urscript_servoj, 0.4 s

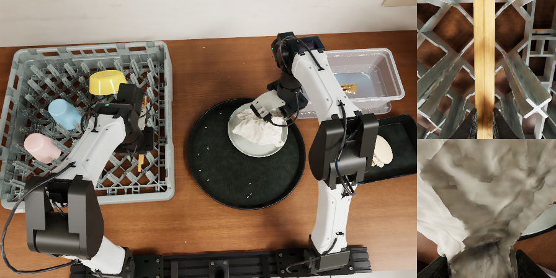R joints 7 128 115 -83 2 -109, 405 -204 101, -11 -5 -99, 89 43 -12, 46. L joints -8 100 69 -55 -2 -9, 321 208 75, 7 1 -100, 1 -100 -1, 12. Camera 24 18 881, 37 0 -93, -5 -100 -1
servoj([0.1257, 2.2413, 2.0006, -1.4552, 0.0425, -1.8940]) # right
rq_move(128) # right
servoj([-0.1424, 1.7525, 1.1971, -0.9540, -0.0324, -0.1522]) # left
rq_move(221) # left

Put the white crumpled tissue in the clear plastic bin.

servoj([0.1282, 2.2020, 2.0326, -1.4734, 0.0406, -1.8910]) # right
rq_move(137) # right
rq_move(233) # left
